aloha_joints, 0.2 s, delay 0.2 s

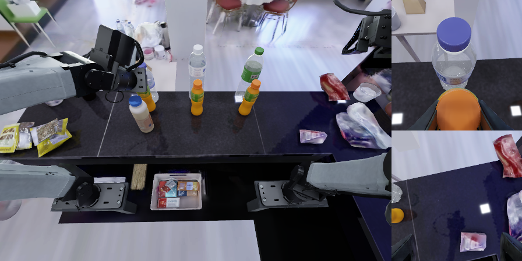R joints -25 74 95 -78 -7 -11, 269 -411 323, 54 -11 -83, -20 -98 0, 70. L joints -30 74 51 -24 -19 -21, 333 176 171, 72 -5 -69, -5 -100 2, 31. Camera -88 0 554, 51 -2 -86, -2 -100 2
[-0.530, 1.288, 0.883, -0.411, -0.327, -0.365, 0.31, -0.439, 1.295, 1.656, -1.358, -0.128, -0.198, 0.72]

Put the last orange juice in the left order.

[-0.546, 1.308, 0.870, -0.413, -0.363, -0.381, 0.00, -0.439, 1.295, 1.656, -1.358, -0.128, -0.198, 0.71]
